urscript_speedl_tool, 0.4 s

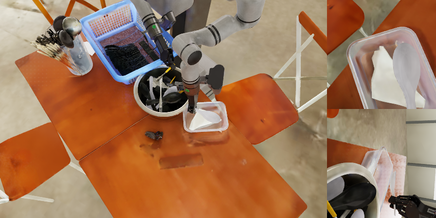R 38 716 547, 44 42 -79, 33 -90 -29, 4. L 125 797 400, 16 98 -6, -29 -1 -96, 14. Camera 916, 0 89 45, 100 0 0

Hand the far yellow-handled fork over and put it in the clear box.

speedl(in_tool([0.004, -0.001, 0.000, 0.00, 0.01, 0.01]), a=5) # right
rq_move(255) # right
speedl(in_tool([0.000, -0.018, 0.118, 0.00, 0.00, 0.01]), a=5) # left
rq_move(255) # left
